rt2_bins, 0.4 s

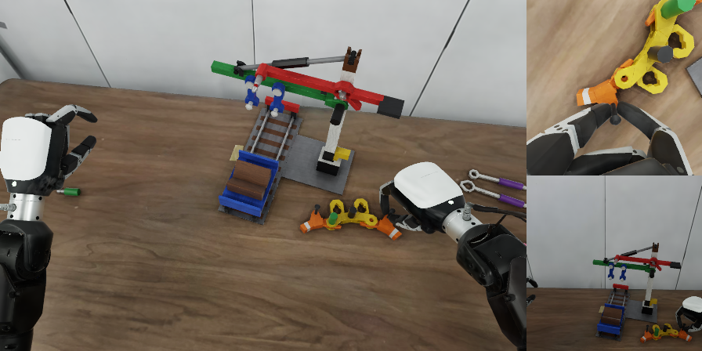R 498 -247 29, 2 8 -100, 76 64 7, 4, tips -6 144 174, -3 168 169, -12 129 110, -34 125 105, -51 127 109. L 532 299 172, 67 -45 -59, 62 -9 78, 23, tips 52 134 169, 48 179 163, 41 132 105, 62 128 97, 78 128 96. Camera 170 -50 759, 46 6 -88, 12 -99 -1

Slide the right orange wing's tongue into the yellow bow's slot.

0 131 129 127 129 128 134 255 128 128 128 128 128 128 128 128 128 128 128 128 128 128 128 128 128 128 128 128 128 186 128 128 128 128 128 128 128 128 128 128 128 128 128 128 128
